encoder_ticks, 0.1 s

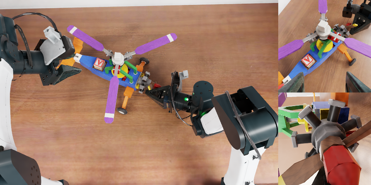R joints 15 118 29 74 -52 80, 334 -18 88, 37 92 -15, -8 -13 -99, 0. L joints 12 96 93 -73 48 75, 358 195 270, 31 -70 -65, -93 -38 -3, 49. Camera 24 20 904, 36 0 -93, -3 -100 -1
2221,3389,2382,2887,1461,2955,0,2183,3135,3101,1217,2598,2899,49

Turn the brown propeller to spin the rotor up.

2190,3395,2432,2892,1441,2972,0,2183,3135,3101,1217,2598,2899,50
